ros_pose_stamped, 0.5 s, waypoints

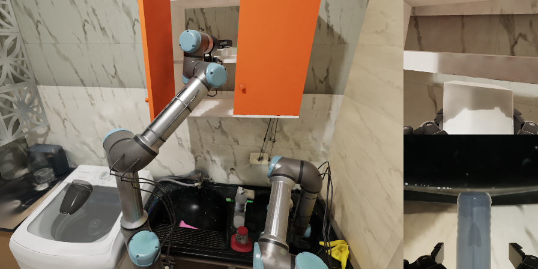R 630 -480 88, 67 -73 -11, 74 68 0, 88. L 559 77 958, 95 -30 -9, 28 95 -14, 84. Camera -545 1 996, 90 14 -41, 15 -99 0
right_pose: {position: {x: 0.6297, y: -0.4801, z: 0.0882}, orientation: {x: 0.299, y: 0.681, z: -0.269, w: 0.612}}
right_gripper: {position: 0.0876}
left_pose: {position: {x: 0.5593, y: 0.0775, z: 0.9579}, orientation: {x: 0.060, y: 0.735, z: -0.147, w: 0.660}}
left_gripper: {position: 0.0836}

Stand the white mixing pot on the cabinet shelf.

left_pose: {position: {x: 0.5752, y: 0.0751, z: 0.9560}, orientation: {x: 0.060, y: 0.734, z: -0.147, w: 0.660}}
left_gripper: {position: 0.0434}
